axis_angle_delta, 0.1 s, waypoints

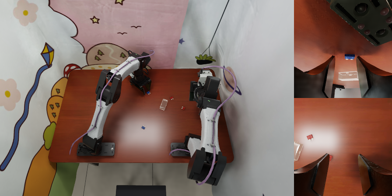R 267 -292 146, 75 0 -66, 0 -100 0, 54. L 360 -12 19, -13 -8 -99, 71 -71 -3, 39. Camera -179 -43 970, 46 2 -89, 1 -100 -2

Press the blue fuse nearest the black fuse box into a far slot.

right position: 0.0 0.0 -0.1; rotation: 0.51 -0.71 -0.48 0.3; gripper: 5.4
left position: 0.4 -0.5 -1.1; rotation: -0.36 -0.86 -0.36 1.6; gripper: 4.0
